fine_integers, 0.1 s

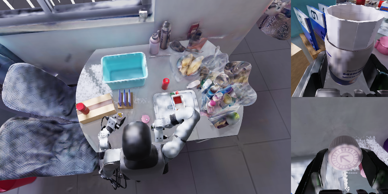R 159 -103 56, 2 1 -100, 7 100 1, 46. L 256 123 74, 74 -63 -24, -66 -75 -3, 46. Camera -21 -20 1068, 37 -2 -93, -8 -100 -1
15851,-10289,5585,1118,31212,172,4579,25618,12279,7420,20405,-7971,16253,4568

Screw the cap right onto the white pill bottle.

16182,-10335,5994,304,31050,341,0,25948,12627,9333,20365,-8303,16443,14
